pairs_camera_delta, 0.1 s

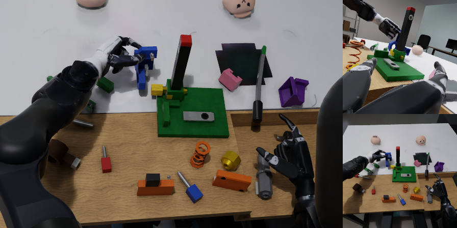R 228 50 923, -83 -56 -1, 53 -80 28, 87, tips -2 76 172, -6 180 180, -16 93 120, -33 96 122, -55 97 120. L -66 -146 946, 91 9 40, -19 -77 61, 12, tips 0 115 157, 0 152 167, 8 104 106, 27 105 107, 46 109 110. Camera 849, 13 -54 -83

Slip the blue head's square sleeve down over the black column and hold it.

R: grip=+1 thumb thumb_x=+0 thumb_y=+0 thumb_z=+0 | L: position x=+2 y=+9 z=+9 rotation rx=-0.8 ry=+0.7 rz=+0.1 grip=-12 index index_x=+0 index_y=+0 index_z=+0
